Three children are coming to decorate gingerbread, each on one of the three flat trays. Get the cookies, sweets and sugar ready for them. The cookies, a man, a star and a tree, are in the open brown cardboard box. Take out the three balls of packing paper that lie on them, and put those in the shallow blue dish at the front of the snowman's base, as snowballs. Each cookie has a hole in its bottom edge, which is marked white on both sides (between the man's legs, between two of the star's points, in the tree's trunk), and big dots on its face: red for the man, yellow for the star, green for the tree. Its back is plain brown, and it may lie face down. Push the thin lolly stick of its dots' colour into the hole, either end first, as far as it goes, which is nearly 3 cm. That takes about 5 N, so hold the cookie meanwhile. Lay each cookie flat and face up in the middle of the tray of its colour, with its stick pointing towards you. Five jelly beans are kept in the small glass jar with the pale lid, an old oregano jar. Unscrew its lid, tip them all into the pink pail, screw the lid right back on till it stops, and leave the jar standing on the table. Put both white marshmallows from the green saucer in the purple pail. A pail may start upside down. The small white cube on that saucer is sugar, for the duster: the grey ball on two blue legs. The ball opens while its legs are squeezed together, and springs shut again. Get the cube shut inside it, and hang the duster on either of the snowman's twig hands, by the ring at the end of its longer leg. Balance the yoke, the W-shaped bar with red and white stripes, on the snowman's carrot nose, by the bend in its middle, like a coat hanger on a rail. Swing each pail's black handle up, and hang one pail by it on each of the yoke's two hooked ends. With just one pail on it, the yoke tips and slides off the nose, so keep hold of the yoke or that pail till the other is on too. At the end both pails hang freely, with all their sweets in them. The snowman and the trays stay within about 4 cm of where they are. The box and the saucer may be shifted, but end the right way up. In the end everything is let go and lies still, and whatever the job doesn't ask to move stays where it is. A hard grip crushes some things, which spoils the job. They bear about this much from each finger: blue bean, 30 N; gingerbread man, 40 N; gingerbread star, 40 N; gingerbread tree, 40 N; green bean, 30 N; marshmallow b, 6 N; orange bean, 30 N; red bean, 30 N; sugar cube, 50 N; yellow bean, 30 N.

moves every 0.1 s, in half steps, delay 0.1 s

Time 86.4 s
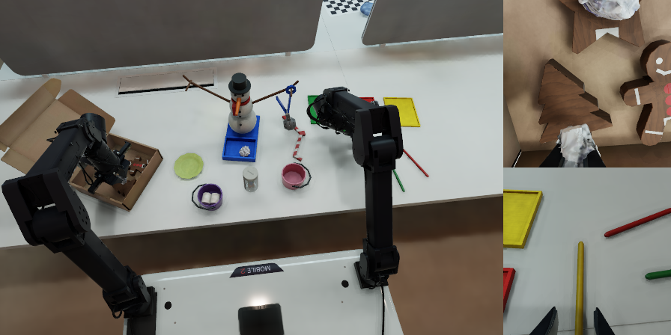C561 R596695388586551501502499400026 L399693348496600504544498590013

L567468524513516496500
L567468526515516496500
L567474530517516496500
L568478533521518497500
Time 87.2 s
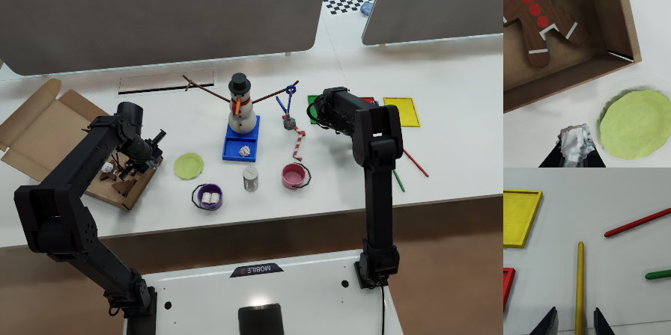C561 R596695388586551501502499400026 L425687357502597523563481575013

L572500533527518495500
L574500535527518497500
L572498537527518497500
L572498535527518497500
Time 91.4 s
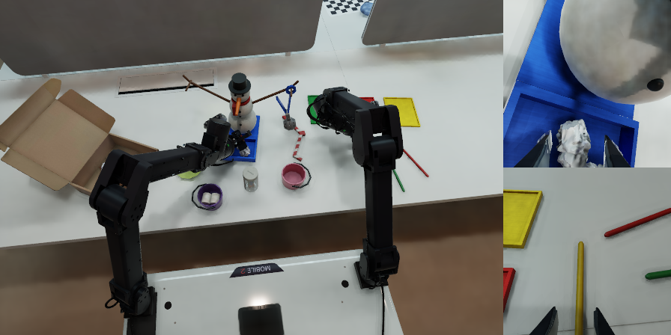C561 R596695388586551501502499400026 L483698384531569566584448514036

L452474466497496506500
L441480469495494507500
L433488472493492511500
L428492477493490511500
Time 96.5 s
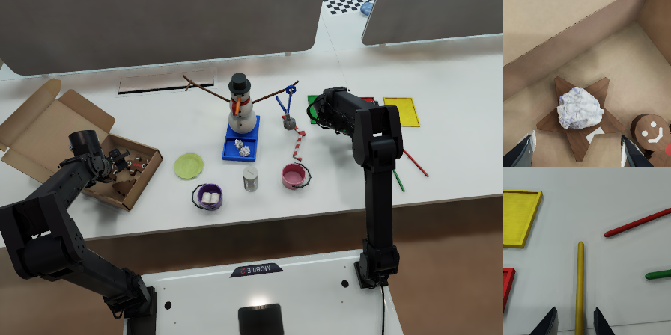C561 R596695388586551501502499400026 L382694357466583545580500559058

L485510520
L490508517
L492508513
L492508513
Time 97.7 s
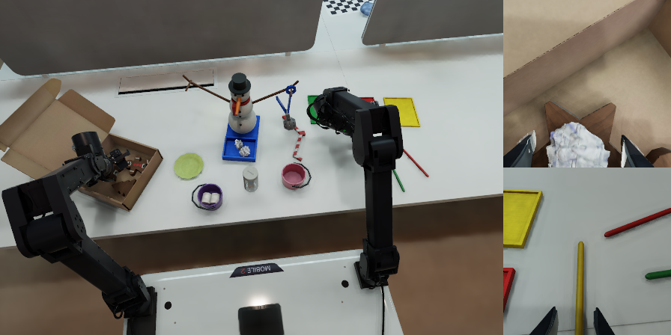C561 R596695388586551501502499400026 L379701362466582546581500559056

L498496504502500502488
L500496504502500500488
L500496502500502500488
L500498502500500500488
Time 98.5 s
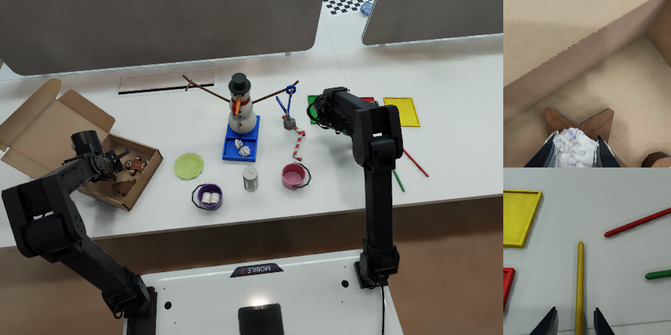C561 R596695388586551501502499400026 L378700363466582546581500559026

L500500500500500500488
L500500500500500500494
L500500498500500500494
L500500498500500500494
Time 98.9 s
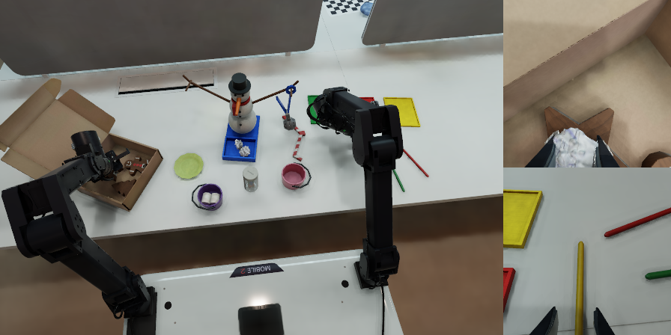C561 R596695388586551501502499400026 L379700363466582546581500559026

L500500500500500500504
L500500500
hold
L502486500
L502474500
L514460502500506500500
L524452505502512500500
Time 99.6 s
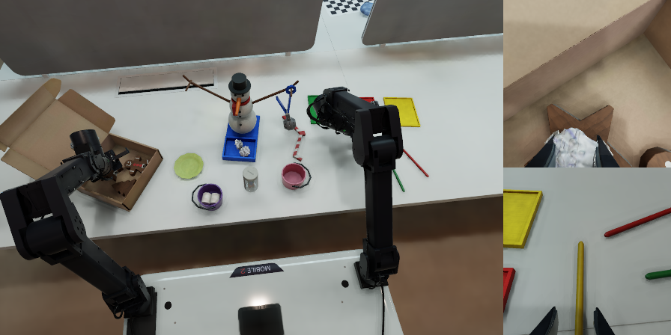C561 R596695388586551501502499400026 L379697362466582546581500559026

L548462506500520500500
L564476508500526500500
L573484509500532498500
L573488509502532498500
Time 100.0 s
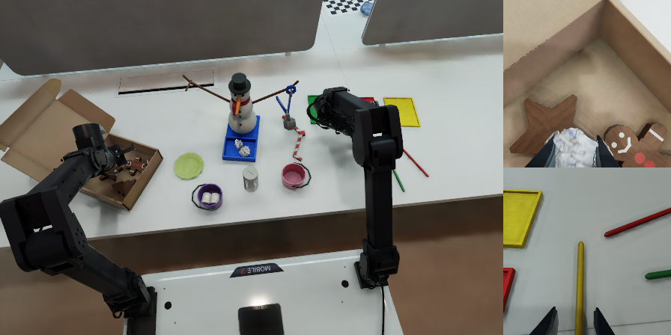C561 R596695388586551501502499400026 L389691364474581552589500546026

L573488509502532500500
L575488509502534500500
L575486509502534500500
L575488509502532500500
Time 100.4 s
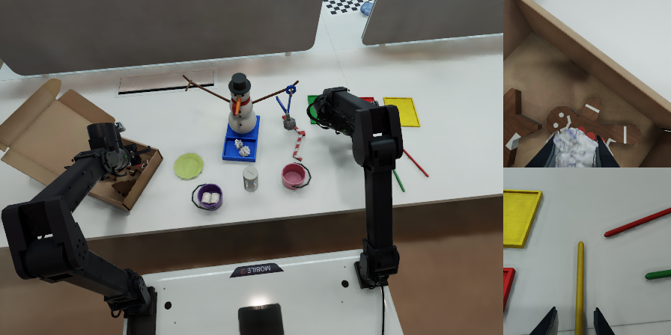C561 R596695388586551501502499400026 L403689366485581557597499526026

L576488507502532500500
L574488507502532498500
L574488507502534498500
L576488507502534500500
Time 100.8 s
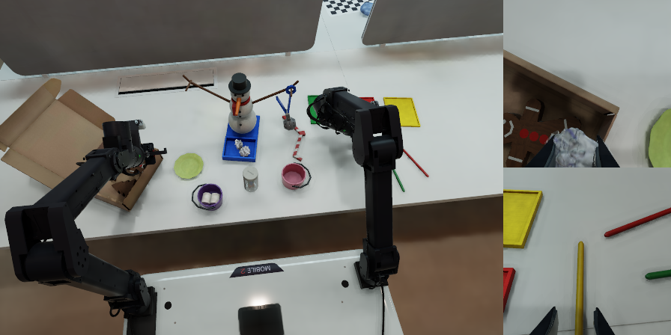C561 R596695388586551501502499400026 L415687367496580560600499508026

L577490510502534500500
L575492511502534498500
L575500511502532498500
L575508509502532500500
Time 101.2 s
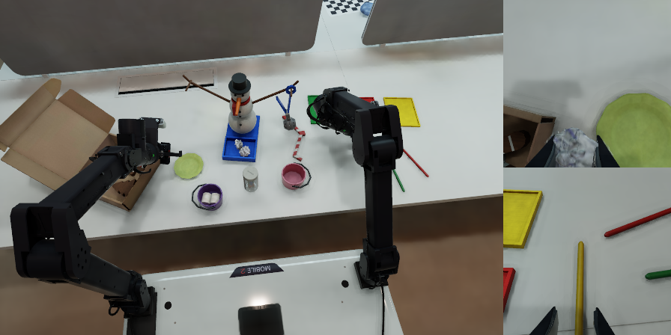C561 R596695388586551501502499400026 L431687369510580560599499484026

L577508512504534499500
L577504516506534499500
L577502516506534499500
L579504514504534499500
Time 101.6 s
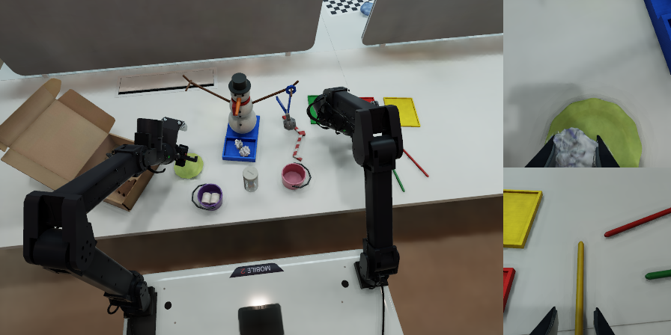C561 R596695388586551501502499400026 L443689370521579557594499467026

L577504514504534499500
L577506512504534499500
L577504512504534499500
L579504512504534497500
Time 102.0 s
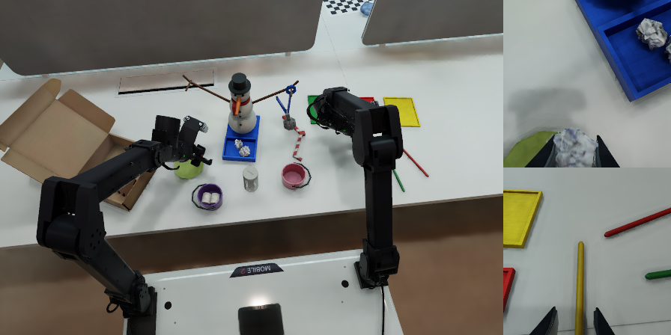C561 R596695388586551501502499400026 L459691372534579552584500445026

L575506513504530497500
L567506512504526499500
L547502512504518499500
L538502515502512498500
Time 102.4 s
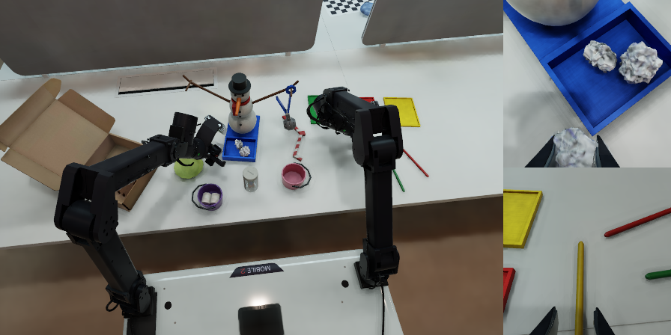C561 R596695388586551501502499400026 L470693374542578547575500434026

L532504518502508498500
L532506516502506498500
L526504515502506496500
L522500515
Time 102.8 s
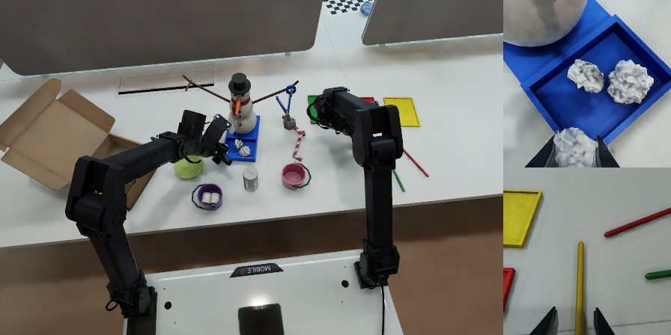C561 R596695388586551501502499400026 L475695377544578545572500430026

L515498510
L513500508
L513504508
L515508508
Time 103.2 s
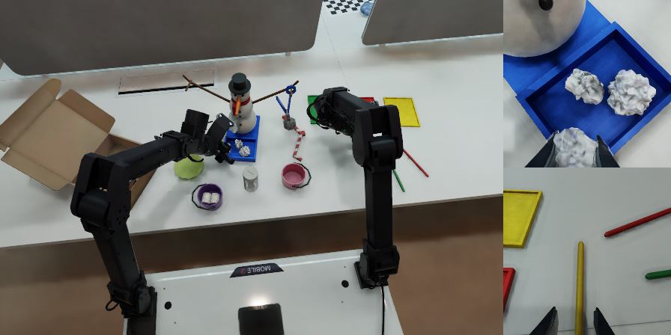C561 R596695388586551501502499400026 L476696378544577545571501430026

L515508508
L511502507
L507496505502502498515
L507494505502500498515
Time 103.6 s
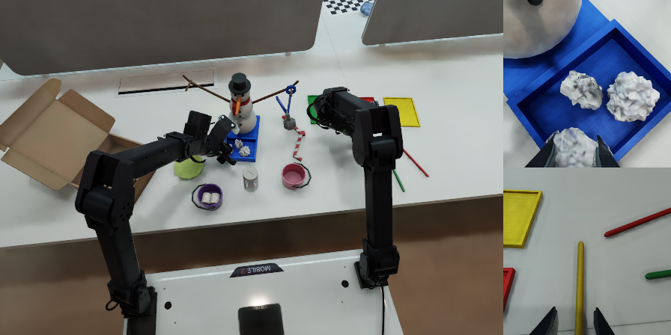C561 R596695388586551501502499400026 L477699378544577545571500429028

L505494505500500498509
L505494505
L506496503
hold
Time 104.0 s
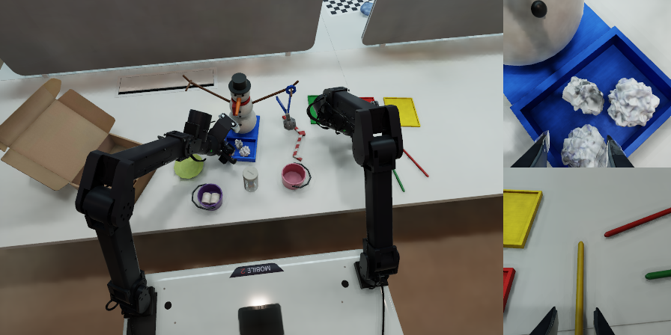C561 R596695388586551501502499400026 L478698379545577546571501430039

hold
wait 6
L493494493
L486488486
L465476475500504502500
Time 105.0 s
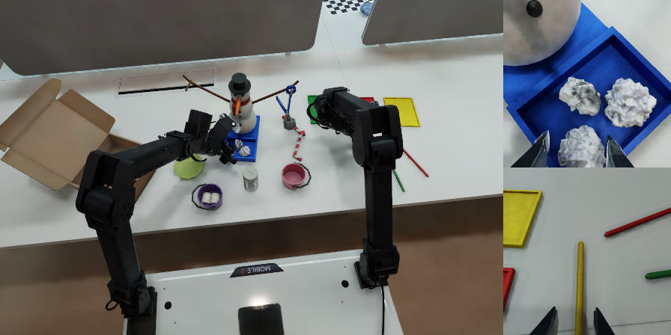C561 R596695388586551501502499400026 L478697378545577545571499429039

L449466470501508504500
L437472472501514508500
L432480477499520510500
L428488479498526514500
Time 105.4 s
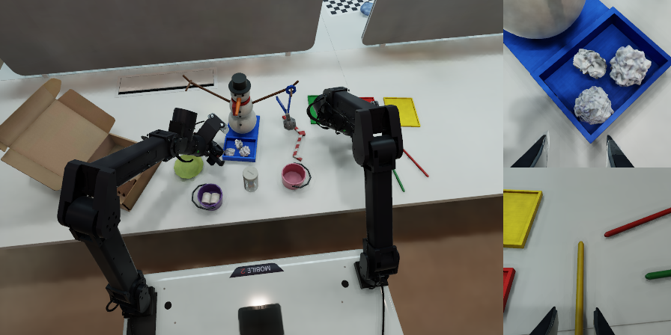C561 R596695388586551501502499400026 L469692374546578542567501426039

L428486481498528514500
L428484481498530514505
L428484481498530514505
L428486479498532516500
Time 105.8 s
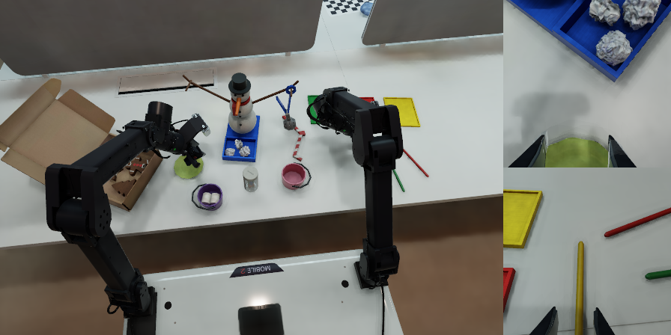C561 R596695388586551501502499400026 L454690372545583534554505416042

L428490479496532516500
L428494477494532513500
L426494477494532513500
L428494477496532514505
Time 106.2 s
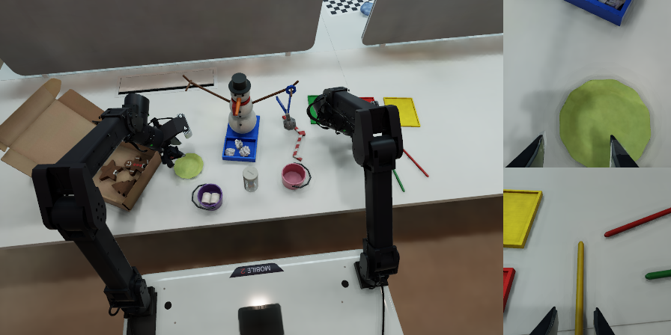C561 R596695388586551501502499400026 L438686369542588523535508407044

L429496475496530514505
L429502475494530513500
L426506477494530515500
L424512477494530515500
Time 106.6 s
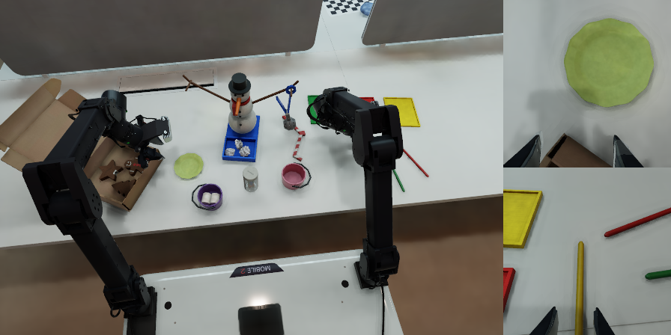C561 R596695388586551501502499400026 L426685367539591516520509403048

L425516475494530515500
L423516474492530515508
L425516475492532515508
L425514475494532515505
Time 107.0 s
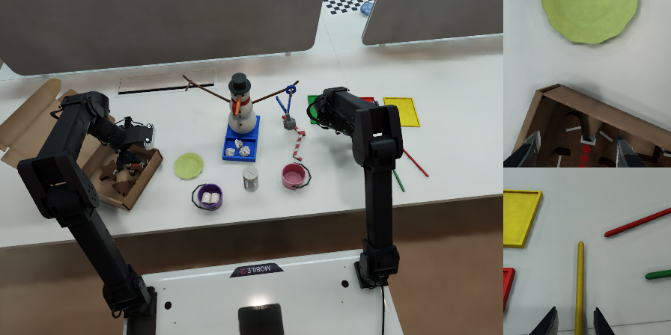C561 R596695388586551501502499400026 L410688365532595507500507400055

L425514475494530515500
L426512477492528515500
L436512478492526513500
L452510480493522509500
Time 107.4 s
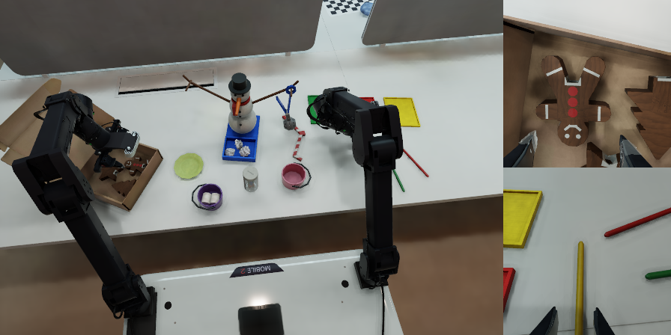C561 R596695388586551501502499400026 L397690363524597502484506401056

L462508481493518507500
L466506482495514507500
L470506482495512505500
L474504485495510505500
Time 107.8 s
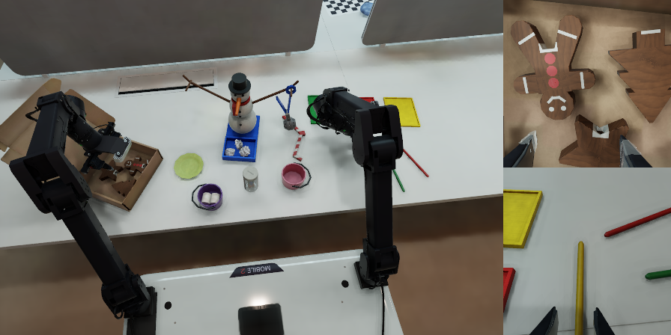C561 R596695388586551501502499400026 L389691362519598498473504404056

L480504485494508503500
L484504486494508503500
L484504486494506503500
L484504486496506503500
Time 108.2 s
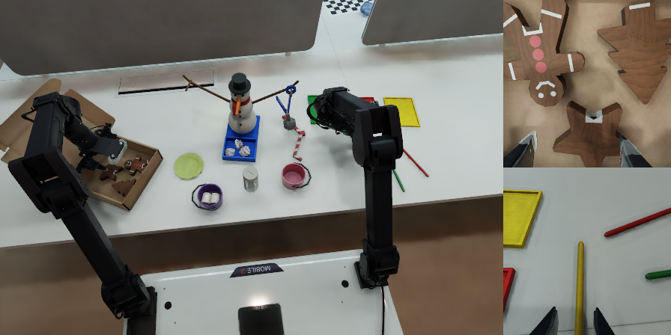C561 R596695388586551501502499400026 L386692361517598497469502405056

L482504486496506503500
L485504488496506501500
L491502489496504501500
L498500488
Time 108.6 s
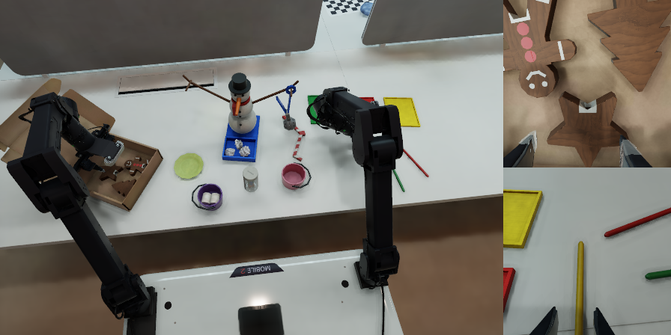C561 R596695388586551501502499400026 L384692361516599496467502406056

L499500488
L499500488
L498500488
L499500490
